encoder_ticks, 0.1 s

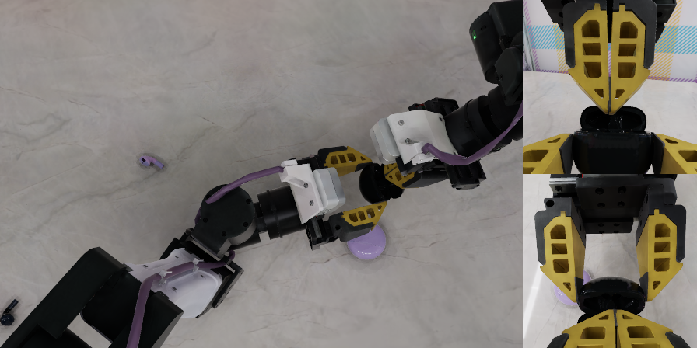R joints 3 118 94 -72 -39 -99, 365 -177 111, -13 63 -77, 98 18 -2, 0. L joints -42 143 71 76 38 -3, 359 -152 88, 18 -98 6, -98 -18 1, 49. Camera 180 -3 780, 28 -3 -96, -10 -100 0
2086,3393,3116,1228,1602,920,0,1569,3674,2860,2916,2480,2012,49

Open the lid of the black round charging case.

2087,3391,3111,1226,1609,922,0,1568,3674,2858,2914,2475,2010,6
